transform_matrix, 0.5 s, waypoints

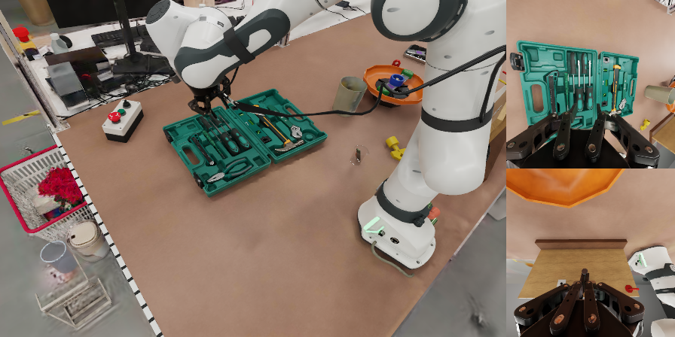R 142 -141 205, -74 -11 -67, 15 -99 -1, 4. L 544 730 175, -3 -43 -90, -8 -90 43, 45. Camera -51 1145 757, 46 -46 -76, -63 -77 8
right matrix: 0.660 0.154 -0.735 0.142 0.107 -0.988 -0.111 -0.141 -0.744 -0.006 -0.669 0.205; gripper: 0.004
left matrix: 0.996 -0.077 -0.033 0.544 -0.084 -0.897 -0.434 0.730 0.004 0.435 -0.901 0.175; gripper: 0.045

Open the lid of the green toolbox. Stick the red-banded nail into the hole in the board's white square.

right matrix: 0.655 0.137 -0.743 0.076 0.092 -0.991 -0.101 -0.054 -0.750 -0.002 -0.662 0.236; gripper: 0.000
left matrix: 0.996 -0.085 -0.019 0.532 -0.087 -0.976 -0.198 0.603 -0.002 0.199 -0.980 0.152
